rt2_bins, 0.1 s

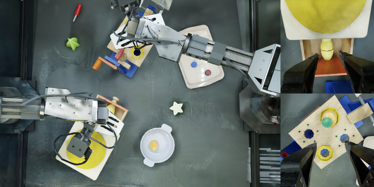R 223 8 144, 29 11 -95, 39 -92 1, 52. L -45 117 123, -16 8 -98, 46 89 0, 37. Camera -7 -7 856, 6 0 -100, 0 -100 0

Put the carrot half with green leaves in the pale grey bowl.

0 130 129 127 129 128 125 44 128 128 128 128 128 128 103
